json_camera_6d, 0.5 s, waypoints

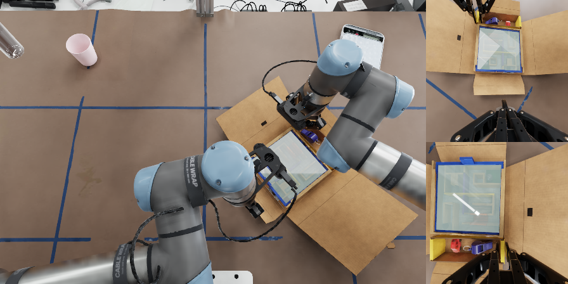R 259 -59 837, 1 36 93, -63 -72 29, 18. L 81 143 696, 20 35 92, 60 70 -40, 0. Camera 792, 1 -35 -94
{"right": {"position": [0.259, -0.059, 0.837], "rotation": [-0.777, 0.588, -0.224, -0.629, -0.723, 0.286], "gripper": 0.018}, "left": {"position": [0.081, 0.143, 0.696], "rotation": [0.777, -0.626, 0.071, 0.597, 0.697, -0.396], "gripper": 0.000}}

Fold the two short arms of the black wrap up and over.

{"right": {"position": [0.260, -0.072, 0.801], "rotation": [-0.778, 0.587, -0.223, -0.628, -0.724, 0.284], "gripper": 0.018}, "left": {"position": [0.081, 0.143, 0.696], "rotation": [0.781, -0.620, 0.071, 0.593, 0.701, -0.396], "gripper": 0.000}}
